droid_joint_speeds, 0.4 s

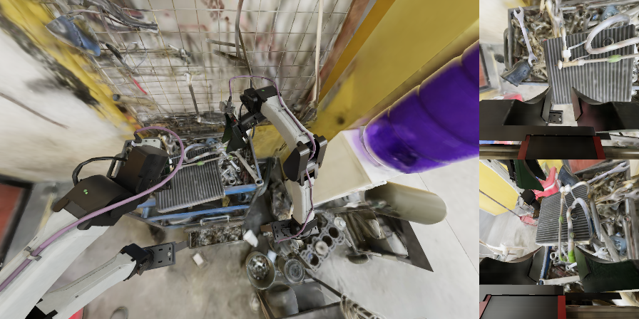R joints 17 130 128 -92 -70 -66, 348 -47 219, -30 89 -34, 88 13 -45, 66. L joints -39 71 71 -61 -27 -28, 245 192 221, 62 7 -78, -3 -99 -11, 43. Camera 50 -6 731, 40 -15 -90, -17 -98 8

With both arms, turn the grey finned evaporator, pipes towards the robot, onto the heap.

[0.00, 0.00, 0.00, 0.00, 0.00, 0.00, 0.23, 0.00, 0.14, -0.02, 0.13, -0.04, -0.04, 0.51]
